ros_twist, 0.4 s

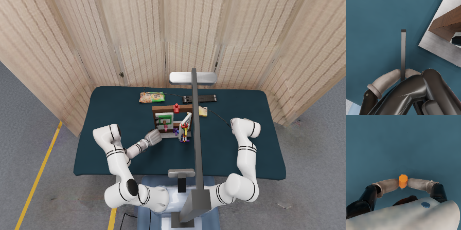R 450 -443 49, -22 7 -97, 76 -61 -22, 13, tips 14 96 114, 5 114 148, -8 78 94, -25 82 77, -43 76 77. L 382 165 93, 12 9 -99, 49 -87 -2, 5, tips 15 98 109, 43 105 137, 34 75 79, 51 74 70, 61 80 51. Camera -129 49 1255, 51 -2 -86, -2 -100 0

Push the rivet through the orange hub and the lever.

right_twist: {linear: {x: -0.005, y: 0.054, z: 0.017}, angular: {x: 0.41, y: -0.08, z: -0.18}}
right_gripper: {position: 0.000}
right_thumb: {thumb_x: 0.000, thumb_y: 0.000, thumb_z: 0.000}
right_index: {index_x: 0.000, index_y: 0.000, index_z: 0.000}
right_middle: {middle_x: 0.000, middle_y: 0.000, middle_z: 0.000}
right_ring: {ring_x: 0.000, ring_y: 0.000, ring_z: 0.000}
right_little: {little_x: 0.000, little_y: 0.000, little_z: 0.000}
left_twist: {linear: {x: -0.068, y: -0.124, z: 0.049}, angular: {x: 0.02, y: -0.04, z: -0.36}}
left_gripper: {position: 0.000}
left_thumb: {thumb_x: 0.000, thumb_y: 0.000, thumb_z: 0.000}
left_index: {index_x: 0.000, index_y: 0.000, index_z: 0.000}
left_middle: {middle_x: 0.000, middle_y: 0.000, middle_z: 0.000}
left_ring: {ring_x: 0.000, ring_y: 0.000, ring_z: 0.000}
left_little: {little_x: 0.000, little_y: 0.000, little_z: 0.000}
